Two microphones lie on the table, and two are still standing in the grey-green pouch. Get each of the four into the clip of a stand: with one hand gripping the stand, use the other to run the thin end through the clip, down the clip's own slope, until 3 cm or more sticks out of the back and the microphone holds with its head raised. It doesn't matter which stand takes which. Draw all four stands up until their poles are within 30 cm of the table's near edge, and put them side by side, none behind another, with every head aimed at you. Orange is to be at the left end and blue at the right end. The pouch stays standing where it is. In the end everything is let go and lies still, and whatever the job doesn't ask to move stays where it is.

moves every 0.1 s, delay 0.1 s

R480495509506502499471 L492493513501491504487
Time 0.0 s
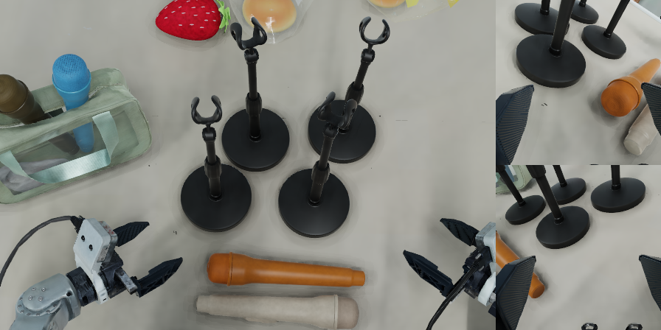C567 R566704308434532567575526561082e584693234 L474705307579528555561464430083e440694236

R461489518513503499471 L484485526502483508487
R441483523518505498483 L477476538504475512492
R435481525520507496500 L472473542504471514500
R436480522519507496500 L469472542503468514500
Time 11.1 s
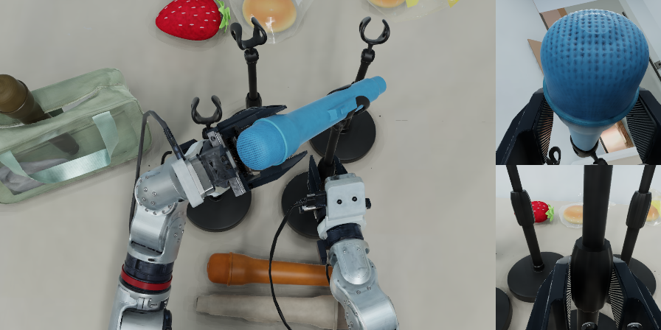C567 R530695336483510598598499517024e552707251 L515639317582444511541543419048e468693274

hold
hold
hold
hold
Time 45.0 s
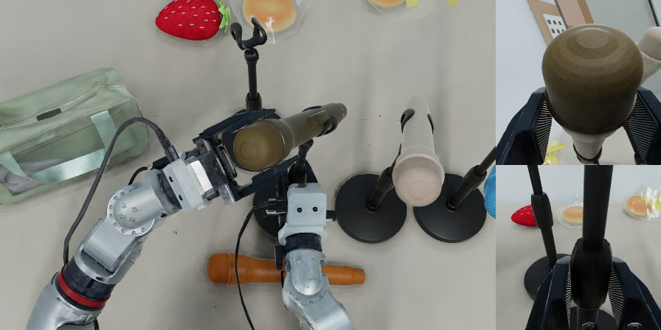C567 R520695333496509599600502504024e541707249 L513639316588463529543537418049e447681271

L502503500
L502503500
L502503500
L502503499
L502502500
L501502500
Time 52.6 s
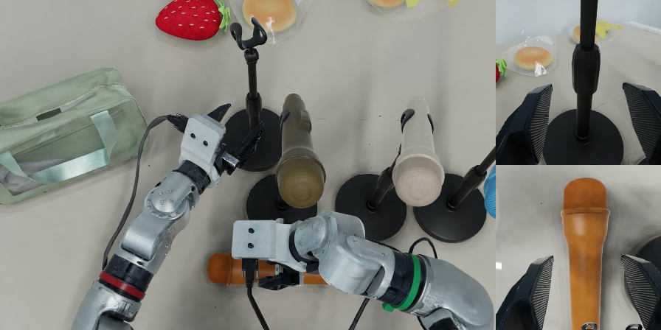C567 R507714299452588502504501600054e564676278 L505694354559510580581493441054e459690273

R497536500 L516507528
R498524500 L509507519
R498515499 L504506511
R499507499 L501503504
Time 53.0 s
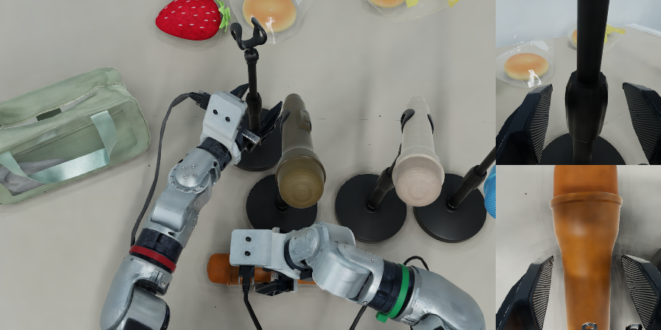C567 R506722300452588502505500600054e564681276 L509696361558511581582493443054e467687278

R499504498 L503499501
R500503497500500500460 L503497500502501501460
R500503497500500500460 L504497500502502501460
R500502497500500500460 L504497500502501501460
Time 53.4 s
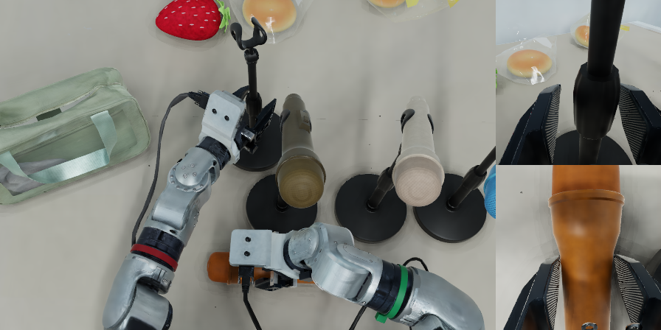C567 R506723300452588503505499600038e563682276 L509696361558511581581494442024e468687279

R500502497499500500463 L503498500501501501476
R500502497499500500463 L502498500500501500476
R500502498499500500463 L503498500500501500476
R500482498 L501488499500502500490
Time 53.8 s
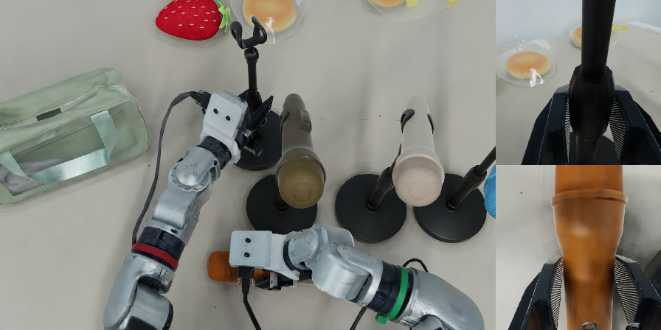C567 R506723300452588503505499600038e564681276 L510696361558511580581494442024e467686279

R500462498 L499477497501503500490
R490447495505493509490 L493473479501515499490
R481445491511486519490 L487471463502526498490
R469444488516484525490 L482480449502531497490
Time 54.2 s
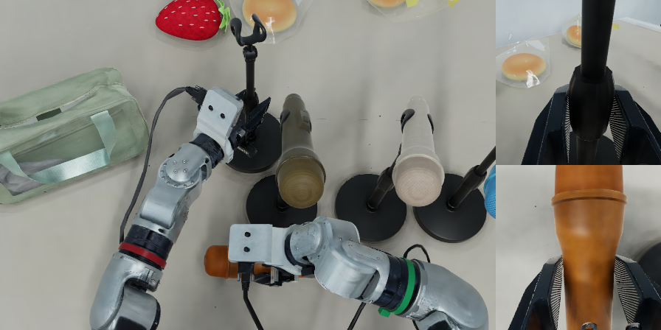C567 R504710299446584505500495600038e564678278 L506692356568515571573496431024e461685277

R460440488519484528490 L483486443502532496490
R454437488521487529490 L483488441502530495490
R454437488521490530490 L480487442504527495490
R454435486522493530490 L479489444504524495490
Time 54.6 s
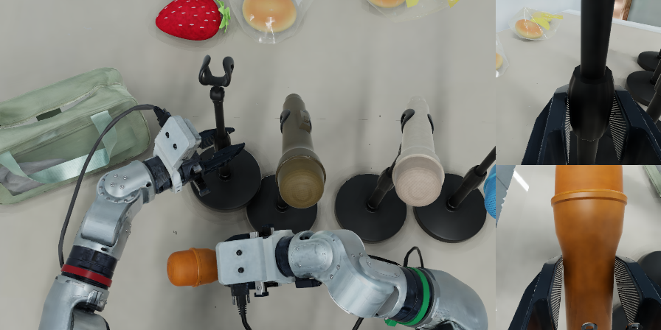C567 R489690294421560509488470595038e562680277 L498692336589515542544493410024e448685269

R456434486522496530490 L480490446504523495490
R459434484523498530490 L482491455503519496490
R461435483523500530490 L483490463503515496490
R465436481524501530490 L487494476503509497490
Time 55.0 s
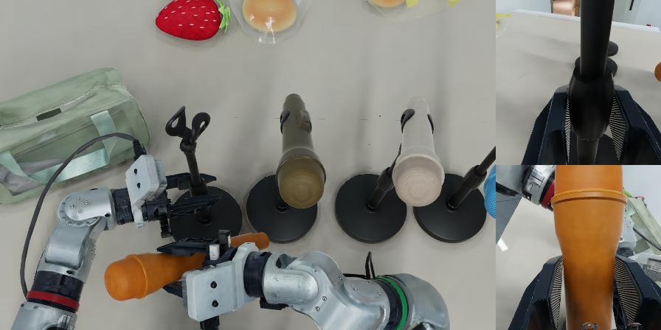C567 R474669288405526518500444583038e552682278 L492692319597513518519492402024e442684263

R468439478523502529490 L490498485503506497490
R474441477524504528490 L493504494503502497490
R477443477525505527490 L493508499503499497490
R483447482526506525490 L494507501502498498490
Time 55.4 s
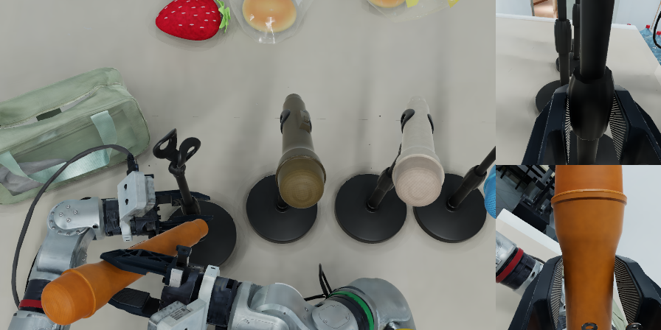C567 R464648281403489523524426563038e541681279 L491694315599510512513493401024e441685261

R486451487525507523490 L494502502
R491460494523508518490 L495498502
R494466497521508514490 L495497502
R498472502518508511490 L495497502
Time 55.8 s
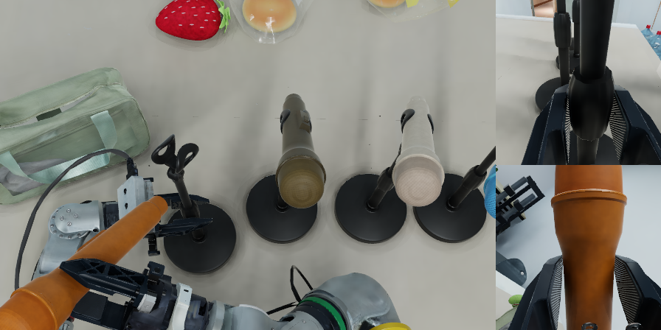C567 R459634278410462523544419538038e536677280 L490696314599510512513494401024e441686261

R499476504516507509490 L496497502
R500485503510504506490 L496497502
R500492502505502503490 L496497502
R500497501 L498497501
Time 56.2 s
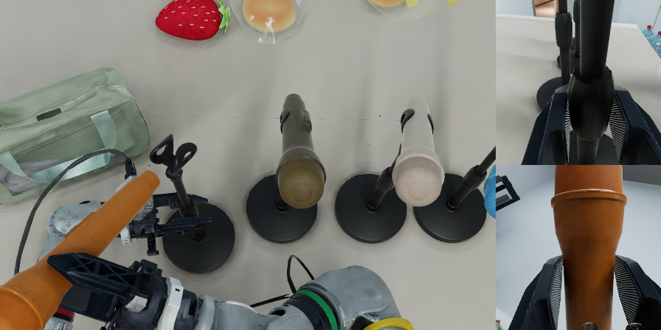C567 R459628278414453522551418525038e535674280 L490695315599510513514494401024e441686261

R500498501 L499498501
R501498501
R501498501
R500498500
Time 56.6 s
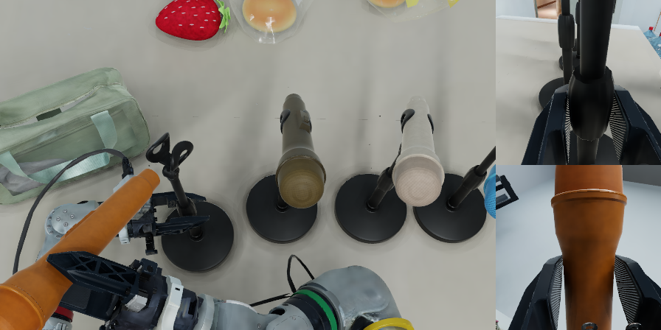C567 R459628278415453522552418524038e535674281 L489695315599509514515494401024e441686261

hold
hold
hold
hold
